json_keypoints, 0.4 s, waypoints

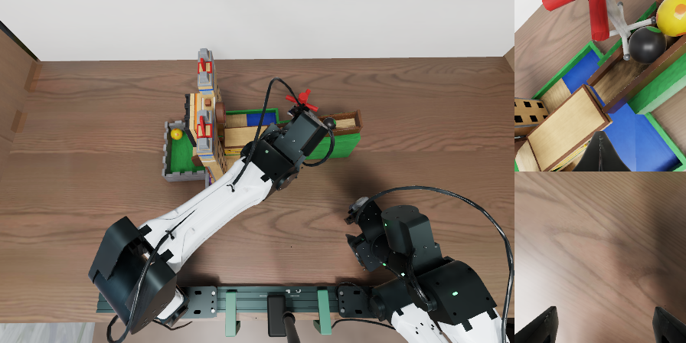R 156 -186 145, 46 19 -87, 53 -84 10, 57. L 369 -7 193, 68 -2 -73, -48 -77 -42, 0. Camera 60 37 806, 34 2 -94, 0 -100 -2
{"right": {"points": [100.7, -209.1, 248.8, 135.7, -153.9, 141.0, 176.8, -218.7, 148.7]}, "left": {"points": [287.4, -3.7, 280.7, 364.2, -14.2, 188.5, 373.7, 1.2, 196.9]}}

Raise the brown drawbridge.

{"right": {"points": [100.8, -209.1, 248.7, 135.7, -153.8, 140.9, 176.8, -218.6, 148.5]}, "left": {"points": [257.0, -14.8, 227.5, 348.2, -5.0, 149.6, 358.6, 2.2, 165.1]}}
